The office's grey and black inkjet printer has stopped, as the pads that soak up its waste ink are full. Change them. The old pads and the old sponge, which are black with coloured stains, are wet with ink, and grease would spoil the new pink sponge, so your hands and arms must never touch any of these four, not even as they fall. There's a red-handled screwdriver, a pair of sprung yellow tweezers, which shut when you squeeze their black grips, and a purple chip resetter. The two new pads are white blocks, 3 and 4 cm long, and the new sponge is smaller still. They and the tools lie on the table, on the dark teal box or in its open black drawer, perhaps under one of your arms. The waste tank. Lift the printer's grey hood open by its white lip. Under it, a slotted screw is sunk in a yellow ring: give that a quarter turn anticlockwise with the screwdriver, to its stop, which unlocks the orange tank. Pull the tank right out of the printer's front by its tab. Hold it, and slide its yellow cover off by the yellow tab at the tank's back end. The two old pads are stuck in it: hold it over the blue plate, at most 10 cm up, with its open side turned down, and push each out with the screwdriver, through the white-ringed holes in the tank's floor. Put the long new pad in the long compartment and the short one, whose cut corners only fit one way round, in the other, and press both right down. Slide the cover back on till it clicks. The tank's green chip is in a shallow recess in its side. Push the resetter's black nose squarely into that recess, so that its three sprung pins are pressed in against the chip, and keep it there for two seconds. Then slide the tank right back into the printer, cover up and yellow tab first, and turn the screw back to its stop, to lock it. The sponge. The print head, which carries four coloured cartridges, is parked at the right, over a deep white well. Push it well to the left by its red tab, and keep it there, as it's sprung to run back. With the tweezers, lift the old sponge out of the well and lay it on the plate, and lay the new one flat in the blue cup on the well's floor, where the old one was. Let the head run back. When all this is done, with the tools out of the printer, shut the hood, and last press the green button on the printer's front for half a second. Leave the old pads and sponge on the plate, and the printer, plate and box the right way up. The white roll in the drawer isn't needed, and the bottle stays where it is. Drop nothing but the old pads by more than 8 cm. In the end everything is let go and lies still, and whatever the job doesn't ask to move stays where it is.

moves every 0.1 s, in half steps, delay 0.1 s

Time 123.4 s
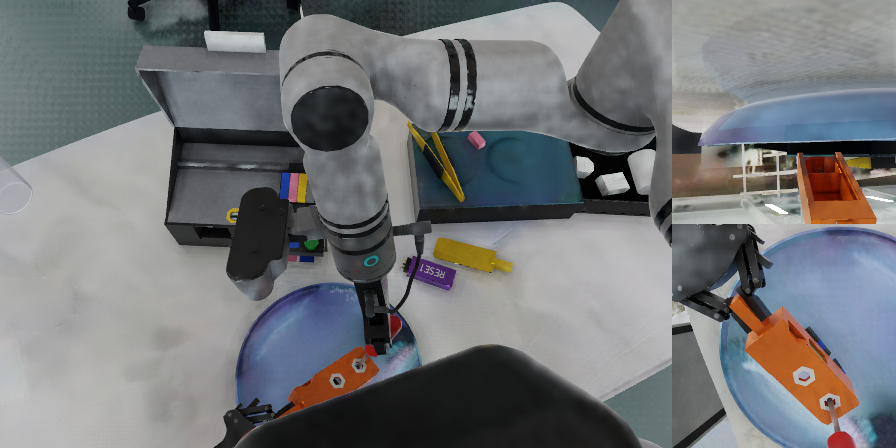C565 R512646281518595473501527596020e549571307 L488659262579511560440502580010e408603194

R498502500
R501492504
R507480507
R508472510
R510466510
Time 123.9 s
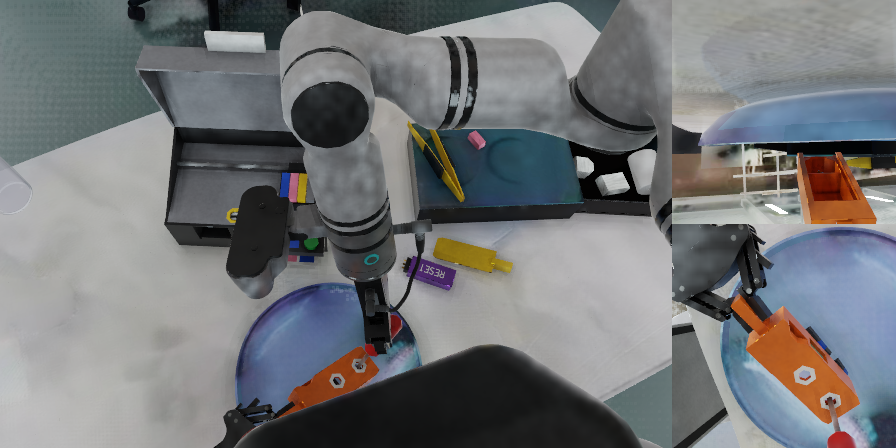C565 R513644281518594473502527596020e549571307 L488659262579511560440502580010e408603194

R512464511
R509478508
R503494505
hold
hold
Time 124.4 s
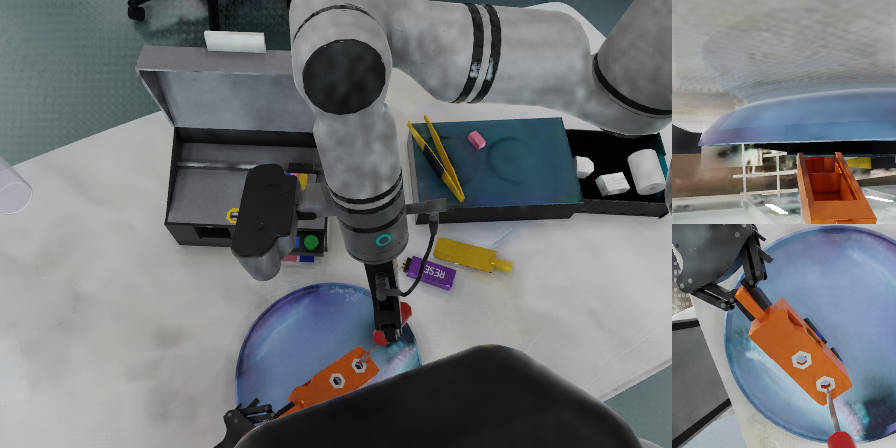C565 R515639283518594473502527596020e551567308 L488659262579511560440502580010e408603194

R505482505
R512462511500502498490
R510466510
R507478507
R511496508501502506490
R516508511501502515490e558494507
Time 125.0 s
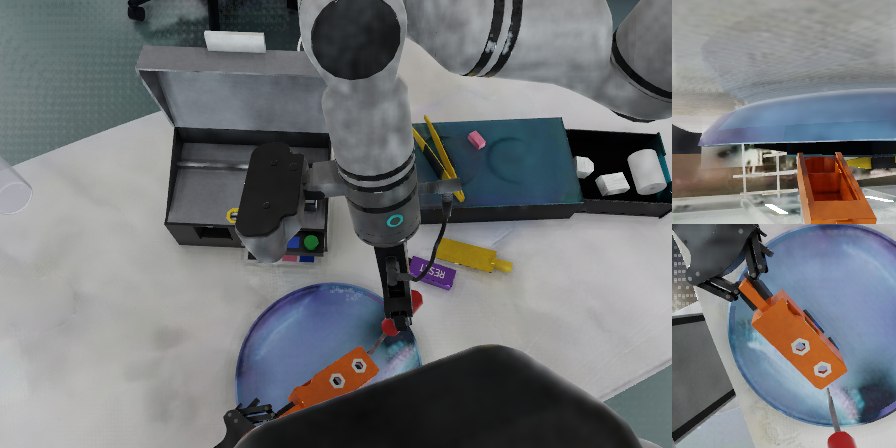C565 R517633284518595473502527596020e555564308 L488659262579511560440502580010e408603194

R529522516501506525490e601506505
R539530520500508531490
R544536523502510533490
R545538521504510533490
R547540519504510533490
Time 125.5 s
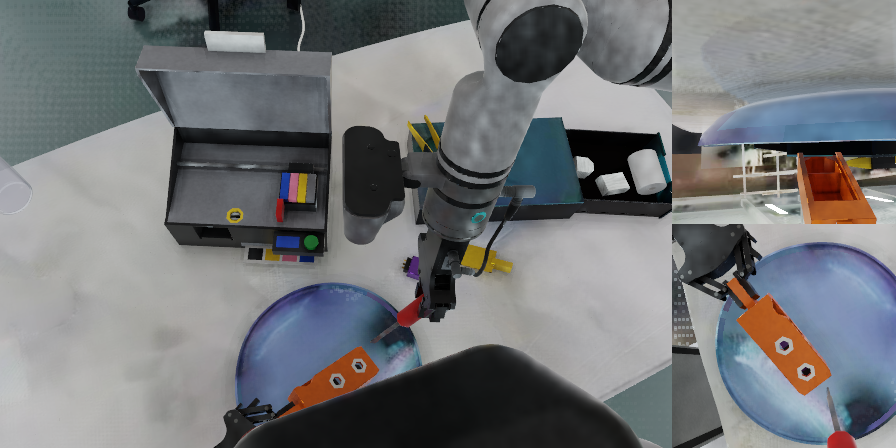C565 R524639288493596474498526597020e582569306 L488659262579511560440502580010e408603194

R546540517502512533490
R546540513504514531490
R547540511504514531490
R547540507504514531490
R547540507504516531490
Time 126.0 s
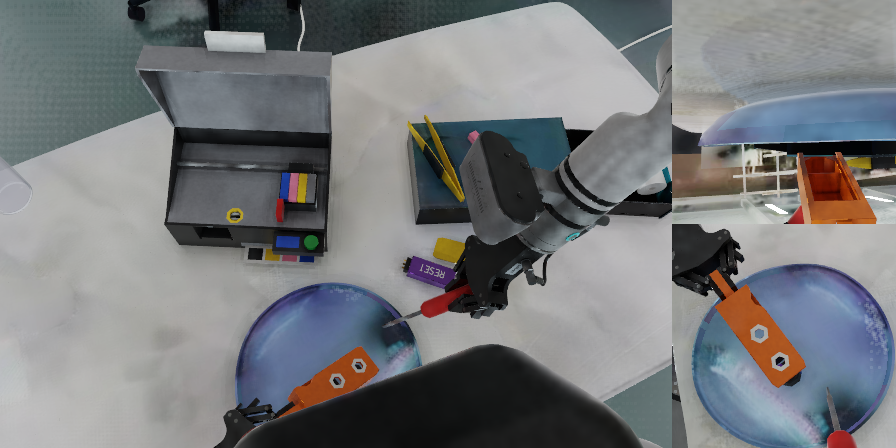C565 R535649292461590480496520598020e612578284 L488659262579511560440502580010e408603194

R546540503504514531490
R542538502504516533490
R539536499506518534490
R539536499506518532490
R537538497506518532490
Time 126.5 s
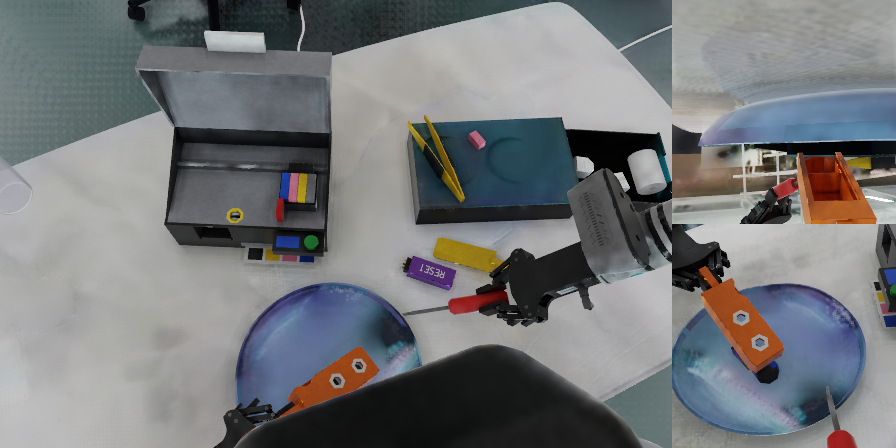C565 R546658294435575492500511599020e622587255 L488659262579511560440502580010e408603194

R536540495508518532490
R534546490508518532490
R532546492508518530490
R515528495502512519490
R507524495502510513490
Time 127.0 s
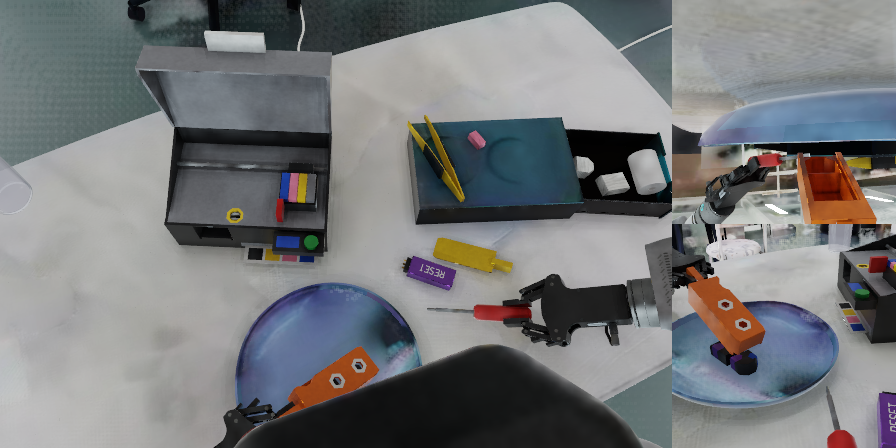C565 R556669292418556507511503599020e617599240 L488659262579511560440502580010e408603194

R511530496506508513490
R512534492504508513490
R504520499502506509490
R500516500501504506490
R498516502
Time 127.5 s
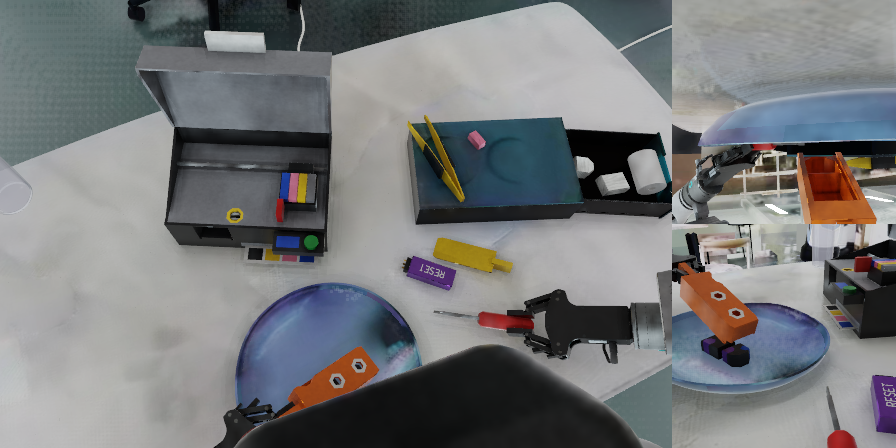C565 R559676291414549514516500599020e612605241 L488659262579511560440502580010e408603194

R496516501
R498514500
R498514498
R498514498
R498514498
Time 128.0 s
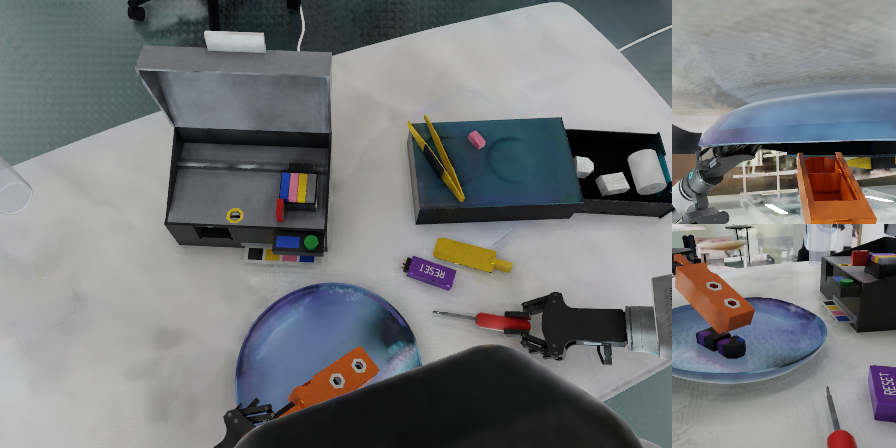C565 R559680292413548515517500599020e611607244 L488659262579511560440502580010e408603194

R496510497
R496504497
R499502496
hold
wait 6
R500500500500500500520 L502498511489498492491
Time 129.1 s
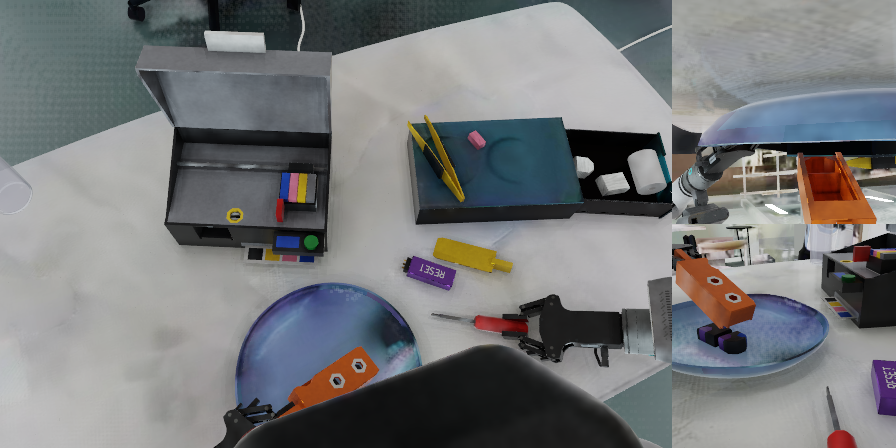C565 R559681291413547515517500599020e610608246 L488659262579511560440502580010e408603194

R500500500500500500520 L504494523478494486491
R500500500500500500515 L506492524482496486491
L504496521482496486491
L505498525476494485491
L508494522482494486491
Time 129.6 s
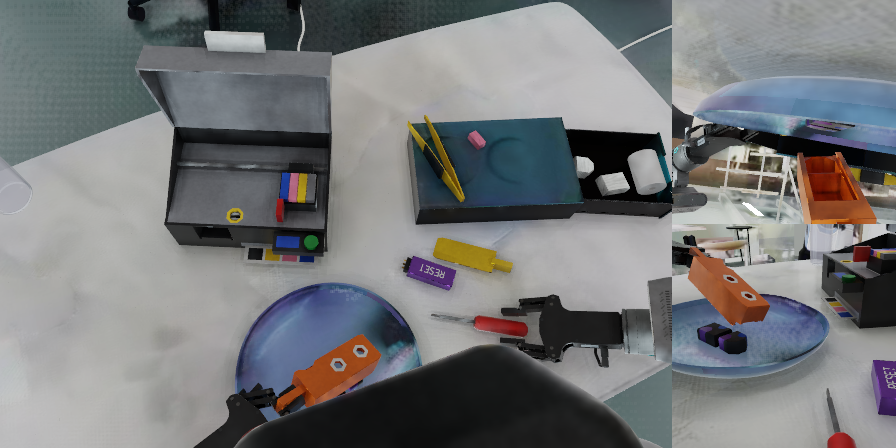C565 R559681291413547515517500599038e610608245 L489658267578512561438523575010e407602197

R502488500 L505496515488496489491
R506476499 L504500513486496489491
R510472502 L505496515486496489491
R510472502 L507496516486496489491e503504496
R508480502 L506498511491498494491e505504493
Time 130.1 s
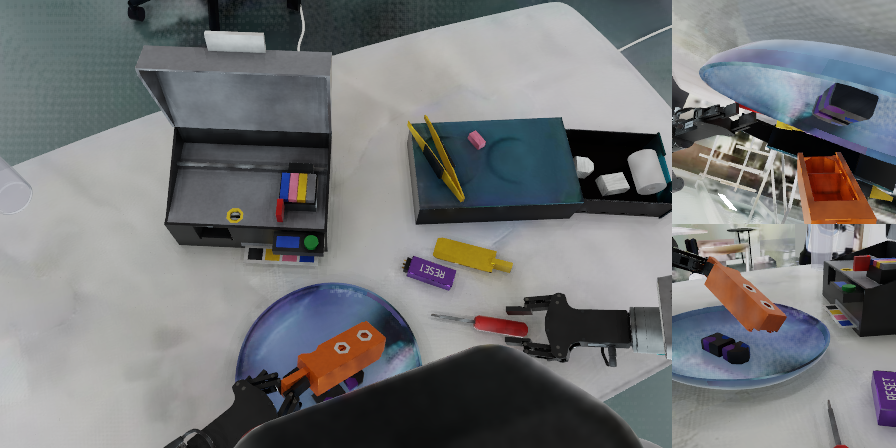C565 R560677291413547514517501599038e612606243 L490657271576512563438540567010e407603199

R513484507501500496500 L506500513487496491491
R518482514501498494500 L506498520481494484491
R519482516501498494500 L508496520483494484491
R519488518502498492500 L510496520481494484491
R518494522502496490500 L511498525475492481491
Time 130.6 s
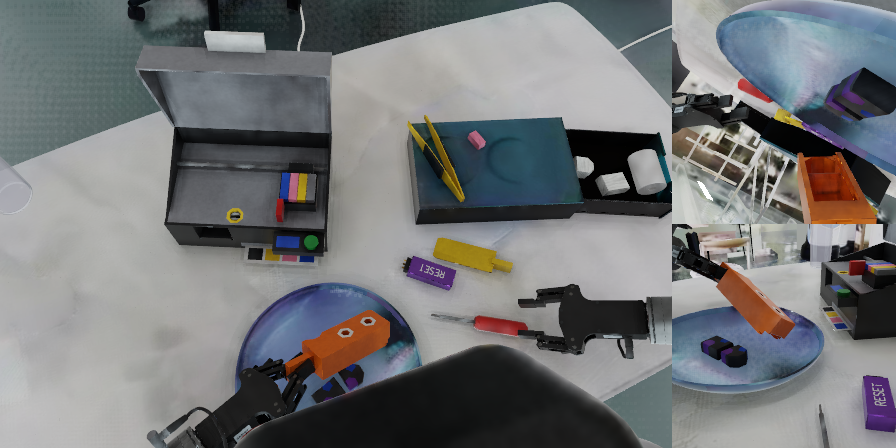C565 R563672293414550513516501599038e614602242 L491657276575514565440556557010e408604200

R515498517502498492500 L511498518484494487491e507508497
R515496517502498492500 L511498516482494486491e509510494
R520496520500496490500 L510500520477492481491
R517496520502496492500 L509498518484496487491
R515496519502498490500 L508500514488496489491
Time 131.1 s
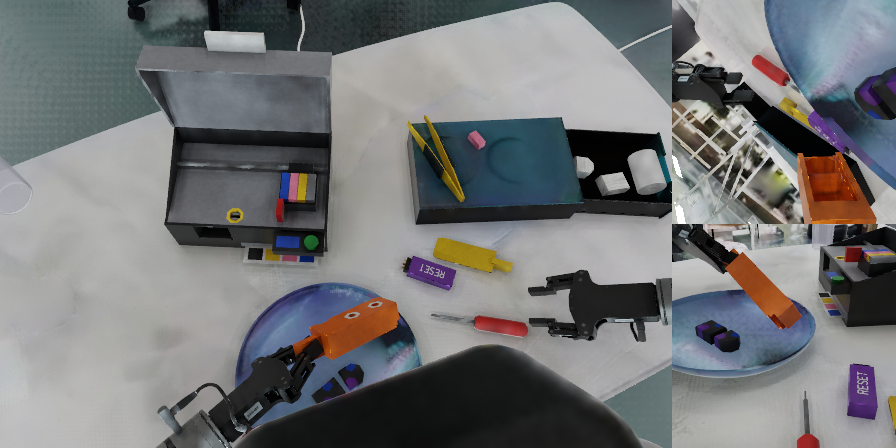C565 R567672297418556511513499599038e617599246 L494657281572515567447574541010e409605201

R520496520500498488500 L508498514484494487491e507508497
R524494523502496488500 L509498514483494484491
R517496520502498492500 L506498511489496492491
R515496519502498492500 L508500512487498491491
R520496522500496490500 L508498514484496487491
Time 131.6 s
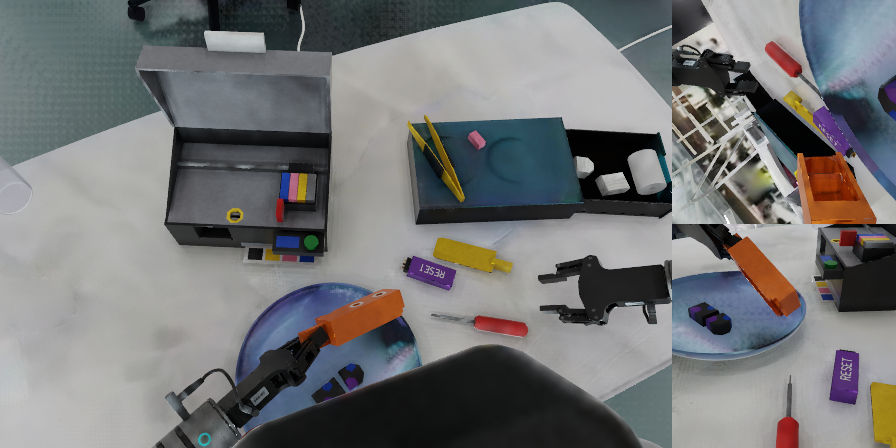C565 R571671301422562509511498599038e619596249 L495657285571517568453584528010e410607202

R522494525500496488500 L509500514485494485491e508510500
R515494517502498490500 L508500510488496489491e509510494
R515496517502496490500 L506500509487496491491
R520496520500496490500 L508500512484496487491
R522494525502496488500 L509500514483496484491
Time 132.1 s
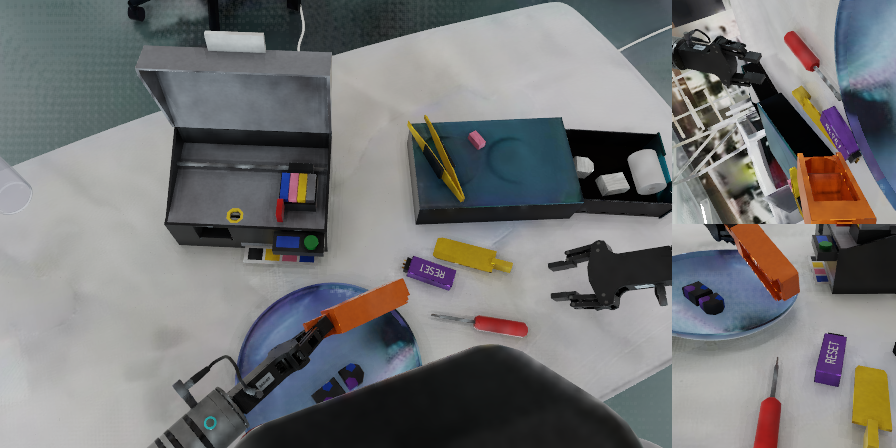C565 R575670305428569507508497600038e620593253 L497658288570518569463592513010e411608202

R515494515502498492500 L506500509489496492491
R515494515502498492500 L506500509489496492491
R519494520500496490500 L508500512484496487491
R522494525500496488500 L510500512483496484491
R515496517502498490500 L509500508488496489491e507506497
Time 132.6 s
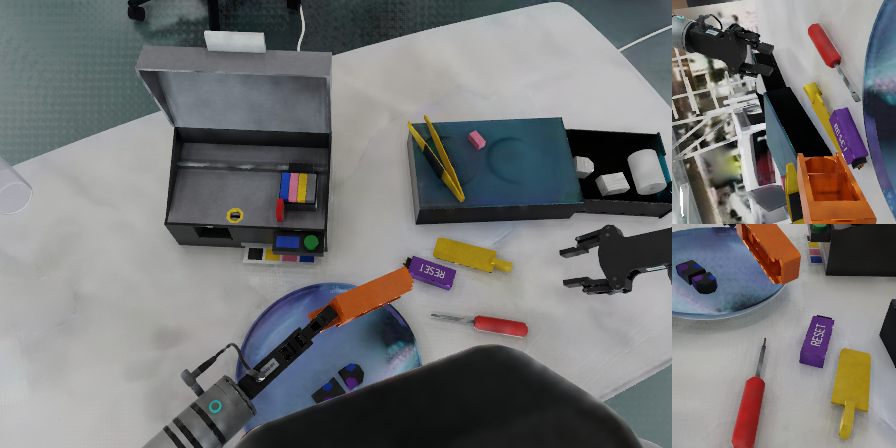C565 R580669310434575506505497600038e621590257 L498658291569520569473596499010e411608205

R515496515502498490500 L509500508487496491491e507508495
R519494520500496490500 L508500510484496487491
R522492525500496488500 L508500512483496484491
R515494517502498492500 L507500507489498492491
R515496515502498492500 L507500505489496492491
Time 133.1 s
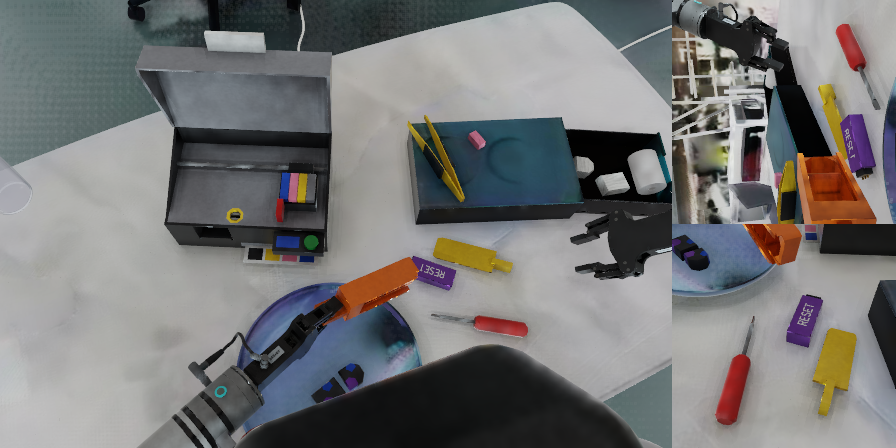C565 R584668314440580504502496600038e621587262 L500658293569522569484598485010e412609207

R519496520500498488500 L508500510484494487491
R522494525500496488500 L508500512481494484491
R513494519502496492500 L507498507487498491491
R513494517502498492500 L507496507489498492491
R519496518502498488500 L508500510482496486491
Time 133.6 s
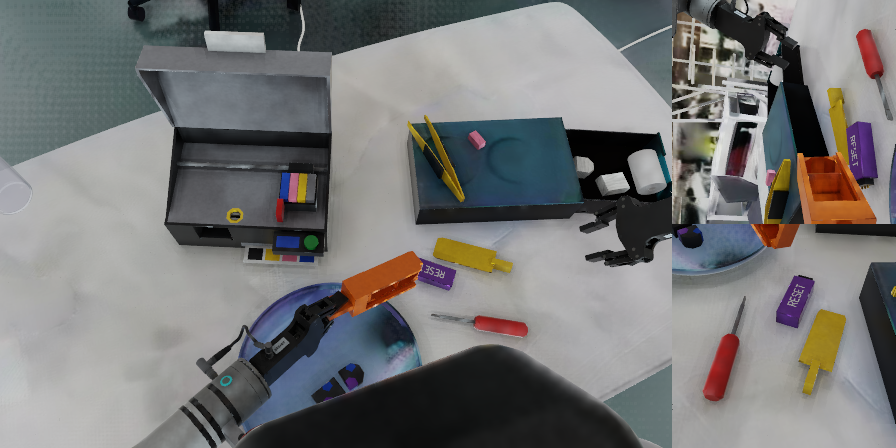C565 R588667318447585503500496600038e621584266 L502659295568525569494596471010e413610209

R522494525503496486500 L508500510481494484491
R513494517502496492500 L507498505489498492491e504504501
R513494517502498492500 L507498505489498492491
R519496518500498490500 L509500508484496489491
R522494525500498488500 L511500508480494486491
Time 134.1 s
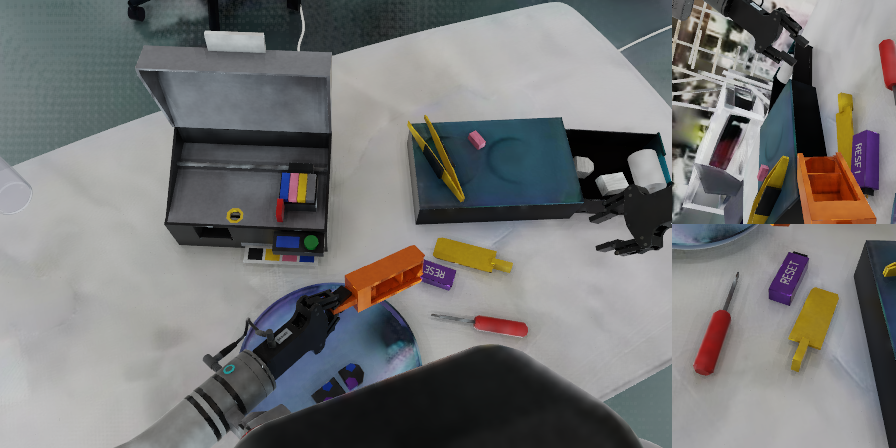C565 R592666322454589502497496600038e621582269 L503660297568528567506590457010e413610210

R513494517502498492500 L507498505489496492491
R511494514502498492500 L505498505489498492491
R519496520500496488500 L507500507482496486491
R519494526502496488500 L509500508480496486491
R520494524502496488500 L509500506480494486491
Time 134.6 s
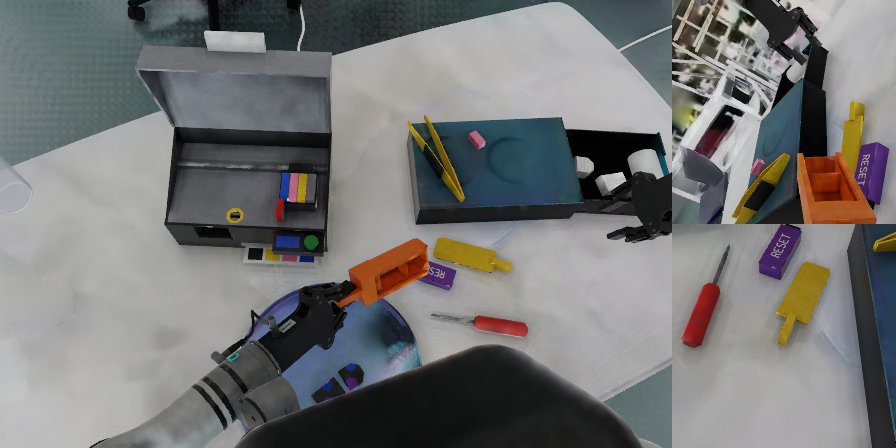C565 R597665326463593501494496600038e619579274 L505660299569530566517582445010e413610213

R522496523501496486500 L511498506480494486491
R520494524501498486500 L511498508480494486491
R519494526502498488500 L509498508480496486491
R521494527502496488500 L511498508479496484491
R520494524502496488500 L507502507480496486491
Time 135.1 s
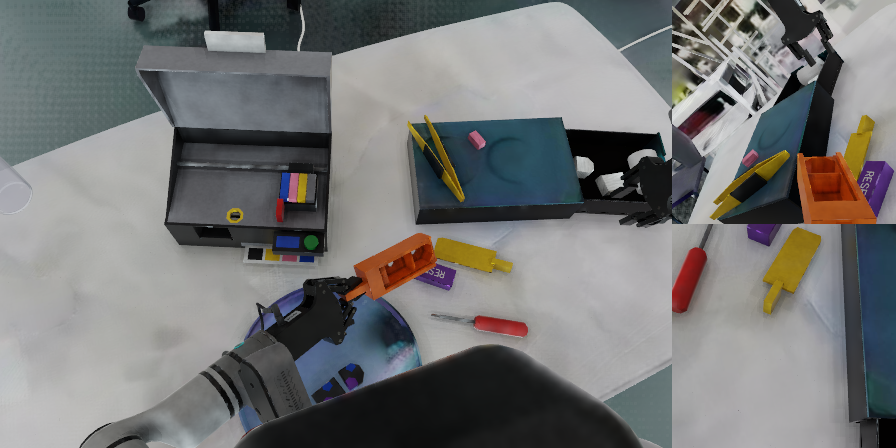C565 R602665331473596501491497600038e617577279 L507660300570533564531566432010e414609217

R518494524502498488500 L505504505480494488491
R520496524501498486500 L507502505480494488491e502500509
R519496526503496486500 L511498506480494486491
R517494526502496488500 L511498506480494486491
R519496526503498486500 L509498508480494486491
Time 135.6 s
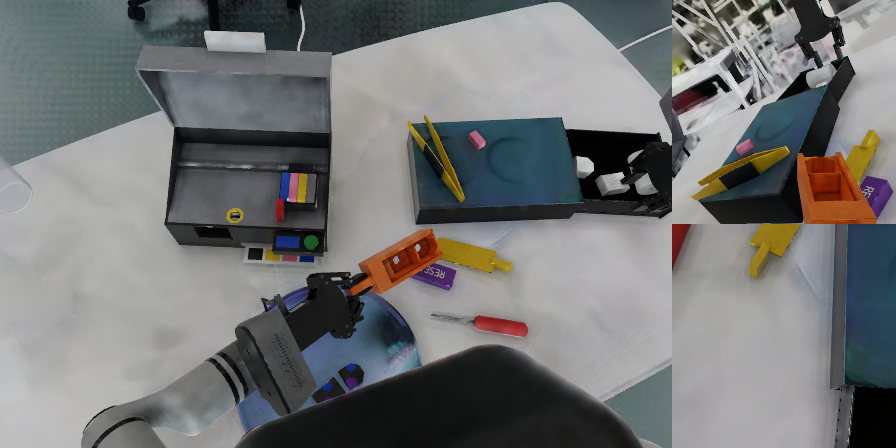C565 R607664336484599501488497599038e614575284 L509660302571536561542547423010e414609221

R515496525502498488500 L509500508482494488491
R516496523502496488500 L509500506482494488491
R514496521502498490500 L507500503482494488491
R512496521502498490500 L507500505484496489491
R511498518502498492500 L507500505487496491491e498490520
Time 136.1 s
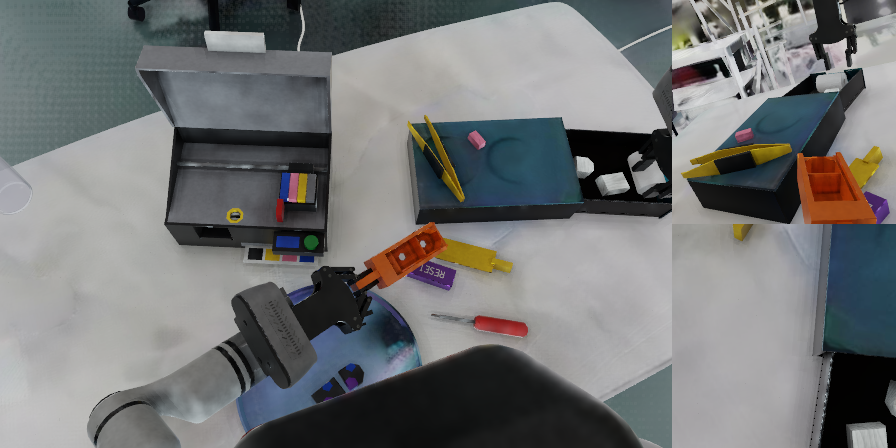C565 R612664341495600501485498599038e610574288 L512660303572538558551528419010e415608224

R507498518502498492500 L503498507489496494491
R508498514502498492500 L506500503487496491491e499494514
R507498516501498494500 L507498503489498492491
R508498514501498494500 L503498507493496495491
R504498513 L501498506493496495491
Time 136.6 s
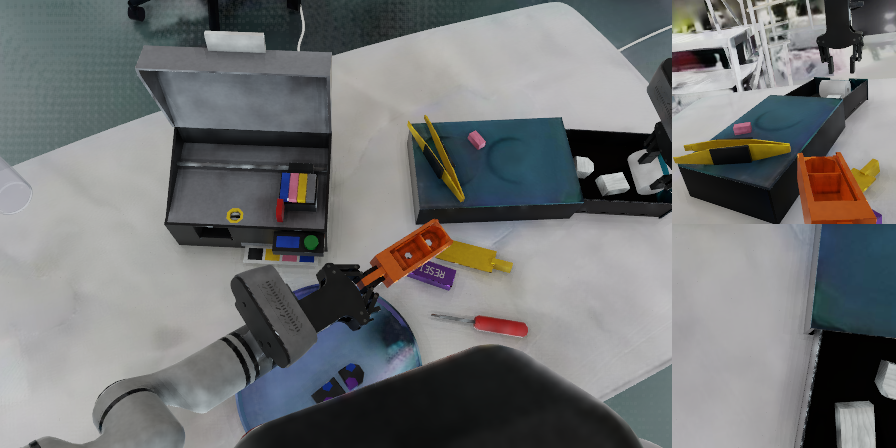C565 R615663344502600502484499599038e608574291 L513660304573539557556515418010e415607228

R506498511501498496500 L504500501491498494491e500494512
R504500509 L501500504494498497491
R502500511503500496500 L499500506496498497491
R504498509 L502502502495498495491
R504498509501498496500 L501498504496498497491
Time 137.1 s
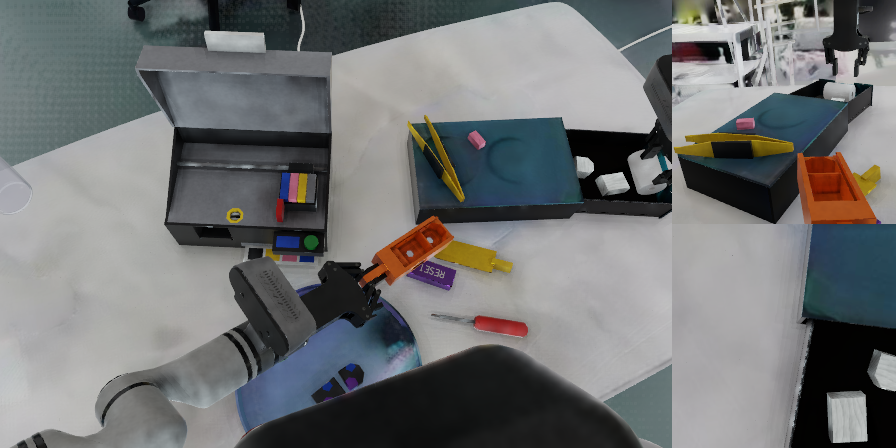C565 R616663346505600502483499599038e606573293 L514661304573540555558507419010e415606230

R506498509501498494500 L501498506494498497491e502502500
R502498511 L504500501493496495491
R504498511501498496500 L504498503498500498491
R504498511 L504500501495498495491e500492512
R502498511503498496500 L501498506494498497491
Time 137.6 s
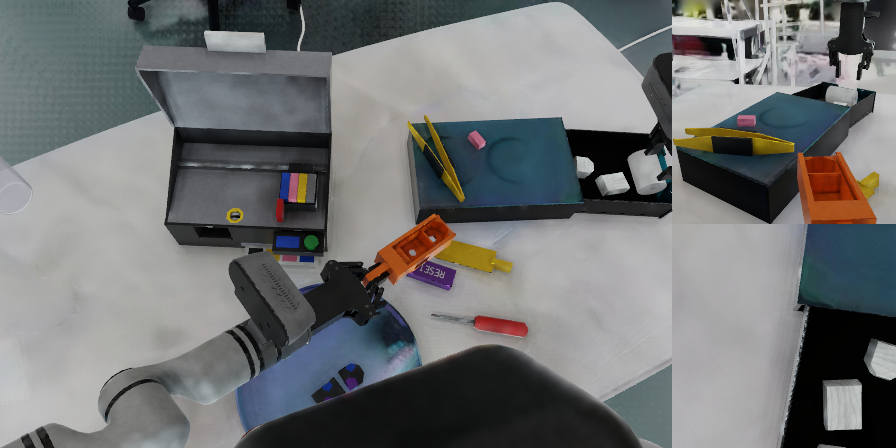C565 R618663348509600502482499598038e604573294 L515660305574540555560500420010e415606231

R504498509503500494500 L501500506493496497491
R507498507 L501498504
R505498507 Le498492510
R499500506 Le497488514
R497500504 Le497488516
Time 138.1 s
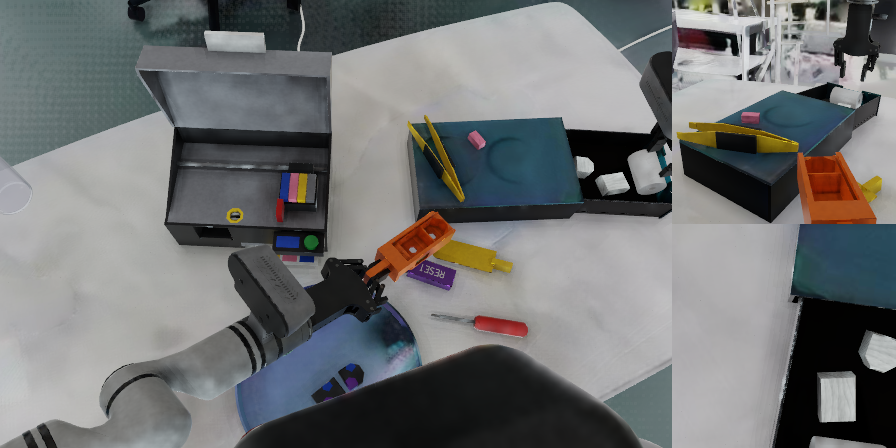C565 R619663349511599503482499598038e604573295 L515660305573540555561496421010e416606231

Le497488516
Le497488516
Le497488516
Le497488516
Le497488516
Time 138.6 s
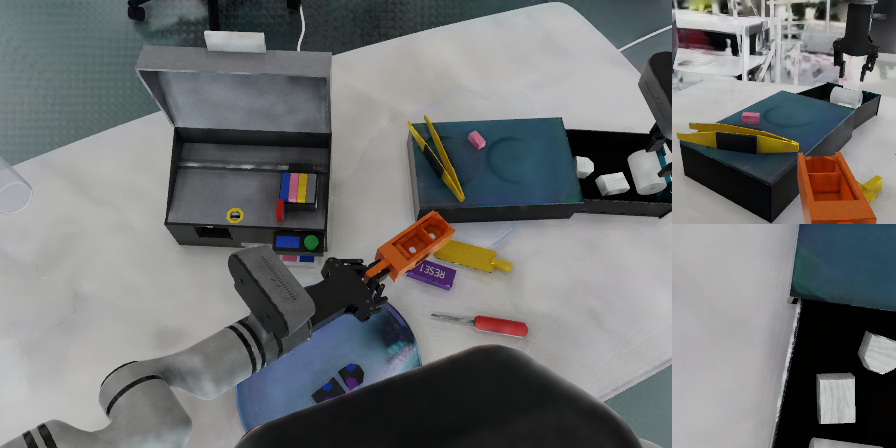C565 R618663349511599503482499598038e604573295 L515660306573540555561496421010e416606231

Le497488516
Le497488516
Le497488516
Le497488516
Le497488516
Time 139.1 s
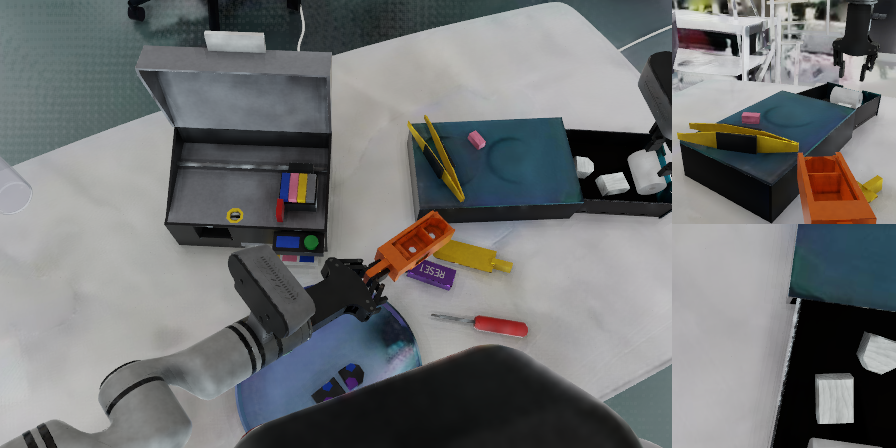C565 R618663349511599504482499598038e604573295 L515660306573540555561496421010e416606231

Le497488516
Le497488516
Le497488516
Le497488516
Le497488516
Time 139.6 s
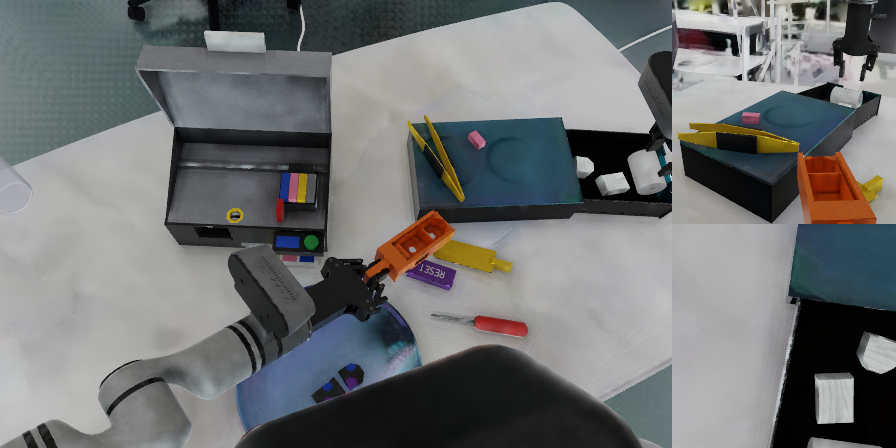C565 R618663349511599504482498598038e604573295 L515660306573540555561496421010e416606231

Le497488516
Le497488516
Le497488516
Le497488516
Le497488516
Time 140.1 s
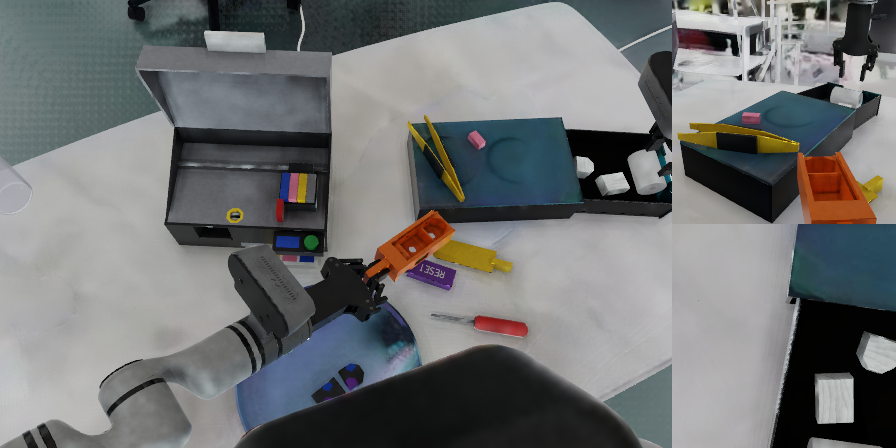C565 R618663350511599504482498598038e604573295 L515660306573540555561496421010e416606231

Le497488516
Le497488516
Le497488516
Le497488516
Le497488516
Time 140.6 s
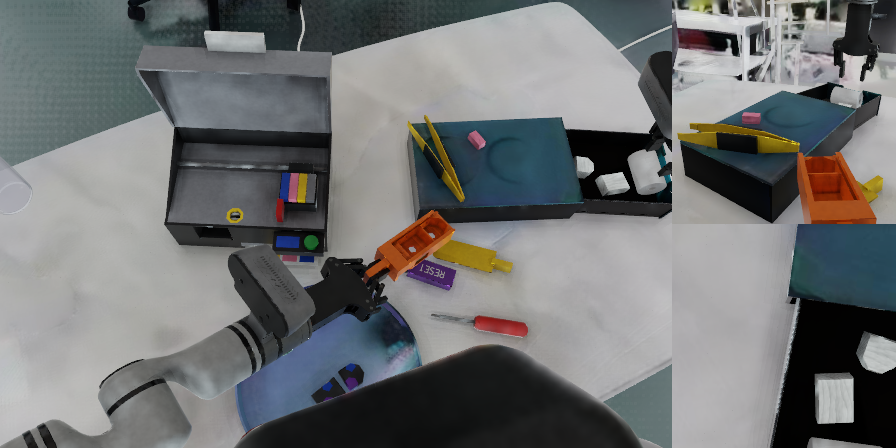C565 R618663350511599504482498598038e604573295 L515660306573540555561496421010e416606231

Le497488516
Le497488516
Le497488516
Le497488516
Le497488516
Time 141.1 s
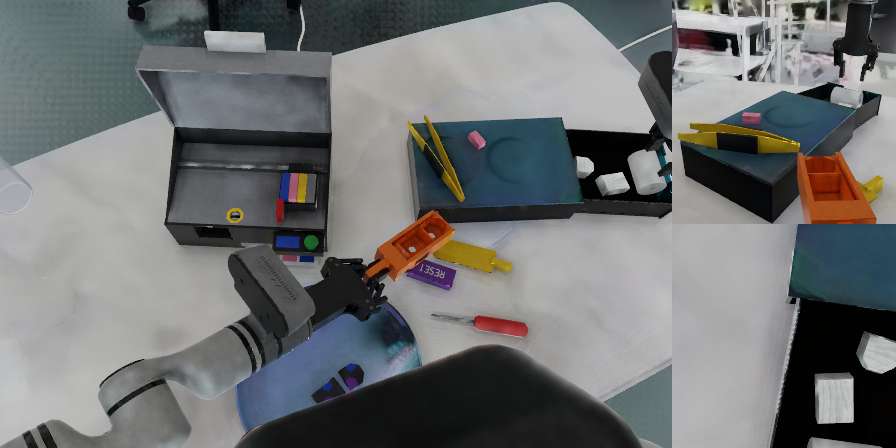C565 R618663350511599504482498598038e604573295 L515660306573540555561496421010e416606231

Le497488516
Le497488516
Le497488516
Le497488516
Le497488516
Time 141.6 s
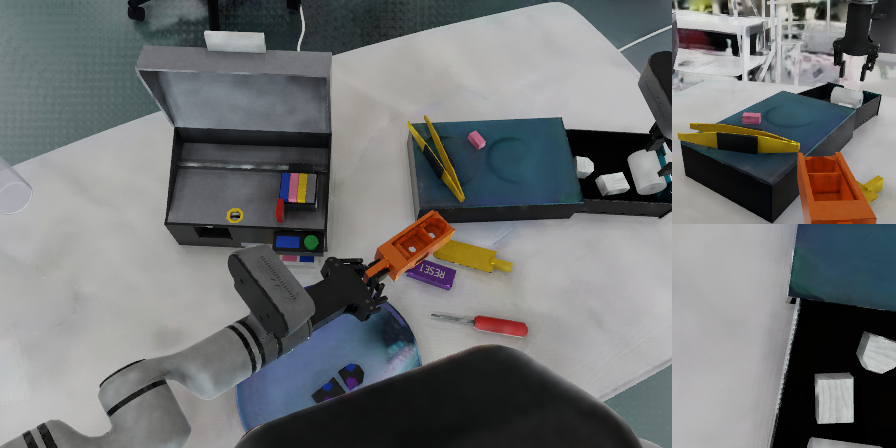C565 R618663350511599504482498598038e604573295 L515660306573540555561496421010e416606231

Le497488516
Le497488516
Le497488516
Le497488516
Le497488516
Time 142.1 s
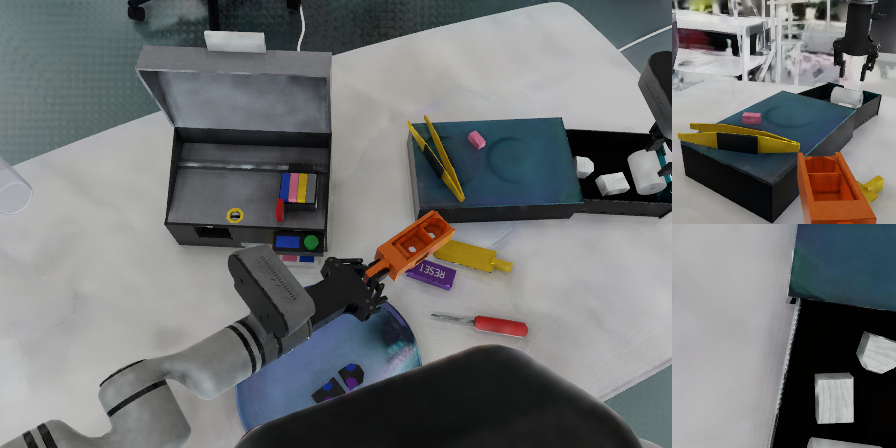C565 R618663350511599504482498598038e604573295 L515660306573540555561496421010e416606231

Le497488516
Le497488516
Le497488516
Le497488516
Le497488516
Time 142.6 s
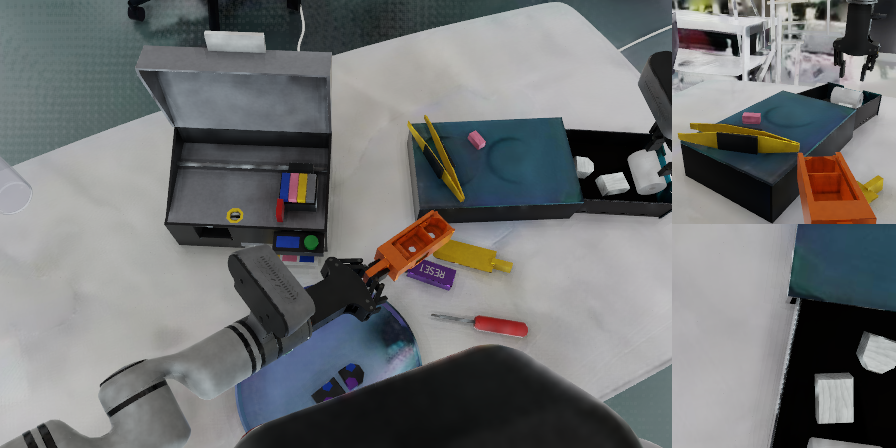C565 R618663350511599504482498598038e604573295 L515660306573540555561496421010e416606231

Le497488516
Le497488516
Le497488516
Le497488516
Le497488516
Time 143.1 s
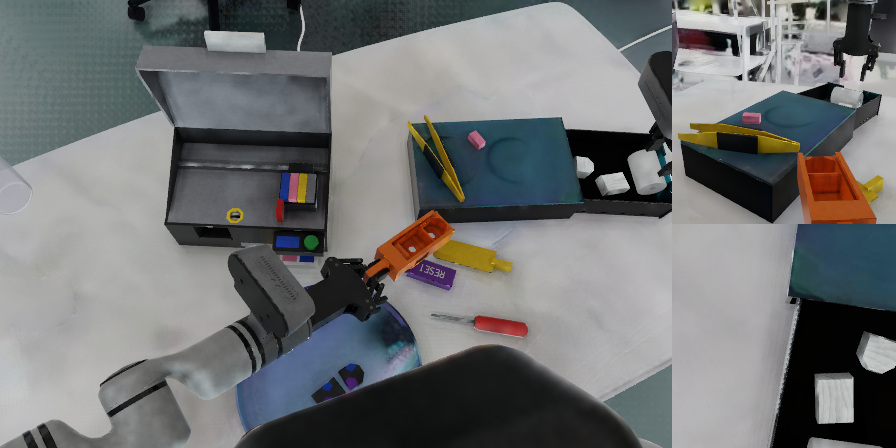C565 R618663350511599504482498598038e604573295 L515660306573540555561496421010e416606231

Le497488516
Le497488516
Le497488516
R486522497498498500500
R474542495498496500500
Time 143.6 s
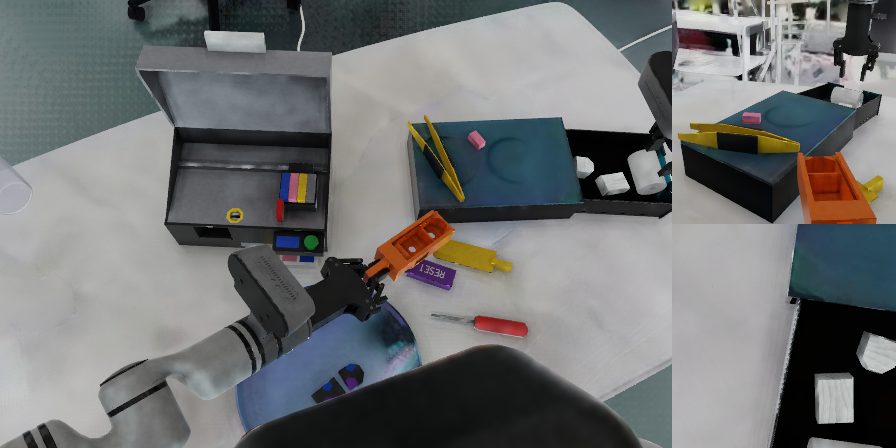C565 R618663350511599504482499598038e603574295 L515660306573540555561496421010e416606231

R474536495
R483530495
R485530495
R481530492
R489518494
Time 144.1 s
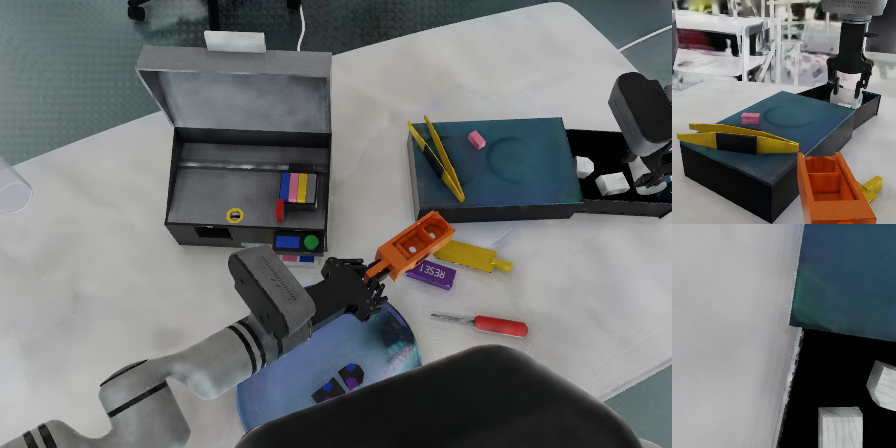C565 R613671349511599503480499598038e602578295 L515660306573540555561496421010e416606231

R491516496
R493516497
R491516496
R493514497
R491514496
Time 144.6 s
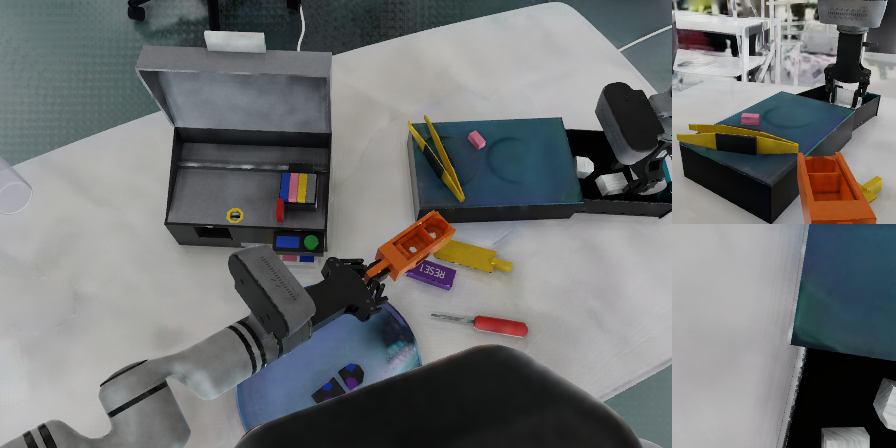C565 R611675349511599503480499598038e601580295 L515660306573540555561496421010e416606231

R491514496
R493514495
R497510495
R499504496
hold
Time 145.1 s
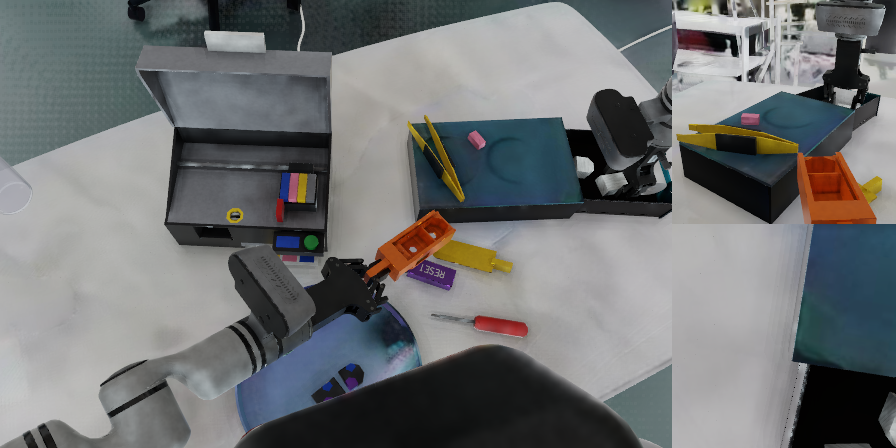C565 R609677348511599503480499598038e601581295 L515660306573540555561496421010e416606231

hold
hold
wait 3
R500502500500498500479
R500502500500498500479
R500500500500500502487
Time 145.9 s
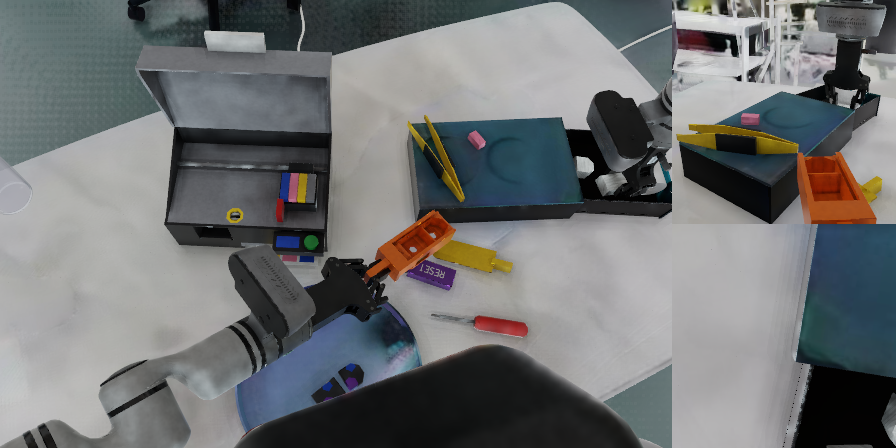C565 R609677348511599503480499598030e601581295 L515660306573540555561496421010e416606231

R500500500500500502490
R500500500500502500490
R498502500500500500490
hold
hold
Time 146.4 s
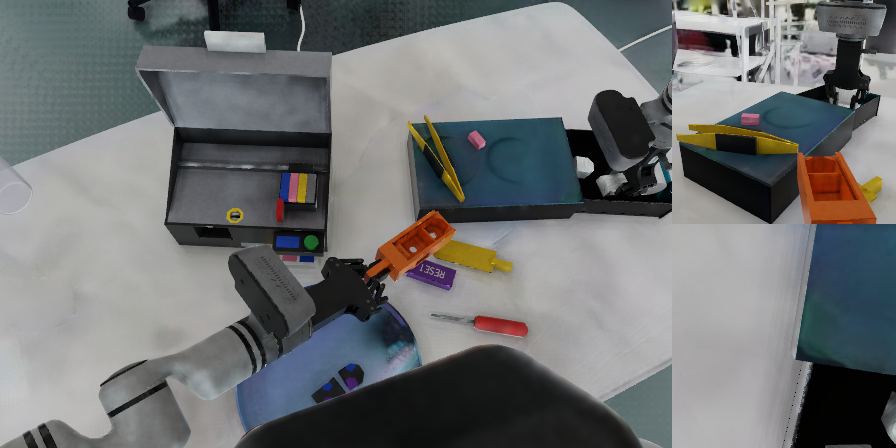C565 R610677348511599503480499598029e601580295 L515660306573540555561496421010e416606231

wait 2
R498456500
R498410500
R507386505
R507386503
R503432505
R503476505
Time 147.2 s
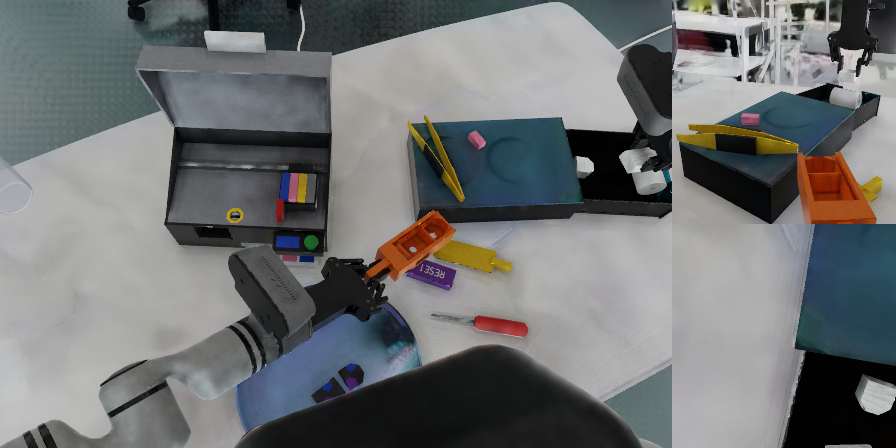C565 R609657348511599503479500598029e606570294 L515660306573540555561496421010e416606231

hold
hold
R484496507502498500490e498496502
R435490522506492503490e485492513
R368482537507482507490e468484528
R312476537508474512490e450476539
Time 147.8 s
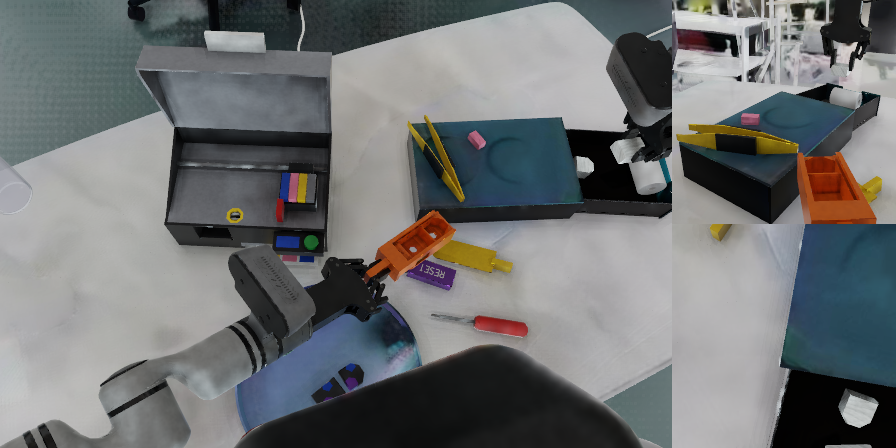C565 R600654350510599505476497597029e604567295 L515660306573540555561496421010e416606231

R275472515508468514490e437468543
R264470476502464513490e426458543
R276470436498464508490e419452537
R307474403495468503490e417446529
R354482384493472497490e419444521
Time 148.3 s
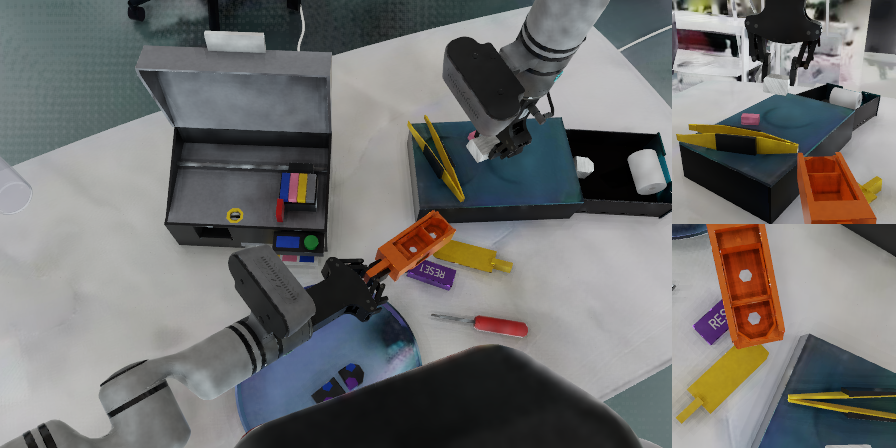C565 R546648343499600507452493588029e587558305 L515660306573540555561496421010e416606231

R401488383491476492490e424448512
R439492394492482490490e436454504
R471494419496488491490e451464499
R487496453497492493490e472478499
R495498483e488490500
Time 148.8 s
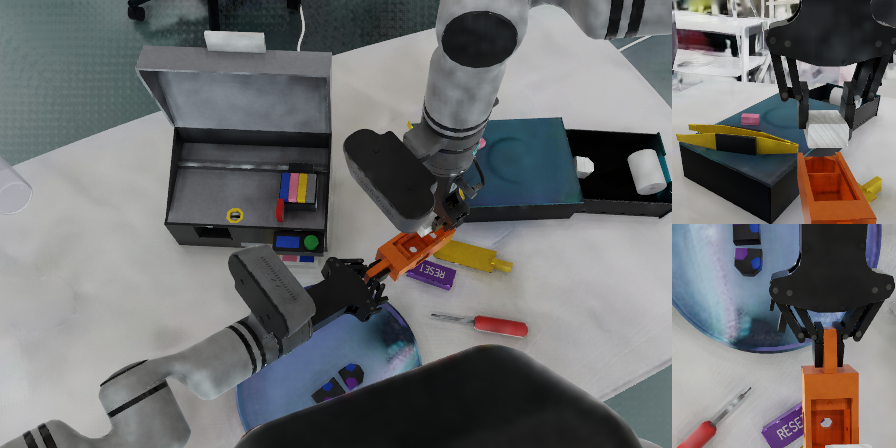C565 R528646317506600500439503580029e572547307 L515660306573540555561496421010e416606231

hold
hold
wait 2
R498508500
R498516500
R498518498
